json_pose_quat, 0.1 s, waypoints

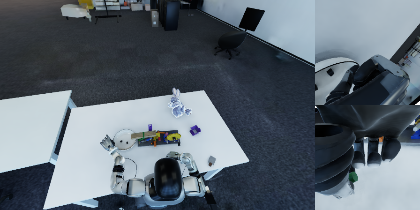R 166 -50 43, -45 33 -83, -59 -81 0, 12, tips 8 -84 132, 7 -108 130, 13 -77 86, 27 -80 86, 39 -82 70. L 357 384 79, 76 13 -63, 42 63 65, 32, tips 7 70 135, 3 116 134, 10 78 86, 25 81 82, 38 84 71. Camera -129 50 1011, 66 -4 -75, -4 -100 2
{"right": {"position": [0.166, -0.050, 0.043], "rotation": [0.093, -0.909, 0.294, 0.280], "gripper": 0.012, "thumb": [0.008, -0.084, 0.132], "index": [0.007, -0.108, 0.130], "middle": [0.013, -0.077, 0.086], "ring": [0.027, -0.080, 0.086], "little": [0.039, -0.082, 0.070]}, "left": {"position": [0.357, 0.384, 0.079], "rotation": [0.359, 0.358, 0.829, 0.236], "gripper": 0.032, "thumb": [0.007, 0.070, 0.135], "index": [0.003, 0.116, 0.134], "middle": [0.010, 0.078, 0.086], "ring": [0.025, 0.081, 0.082], "little": [0.038, 0.084, 0.071]}}

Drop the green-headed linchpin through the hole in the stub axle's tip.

{"right": {"position": [0.203, -0.056, 0.048], "rotation": [0.101, -0.934, 0.298, 0.168], "gripper": 0.000, "thumb": [0.008, -0.083, 0.133], "ring": [0.028, -0.080, 0.086]}, "left": {"rotation": [0.359, 0.360, 0.828, 0.235], "gripper": 0.036, "thumb": [0.007, 0.071, 0.135], "index": [0.004, 0.115, 0.134], "middle": [0.010, 0.078, 0.085]}}
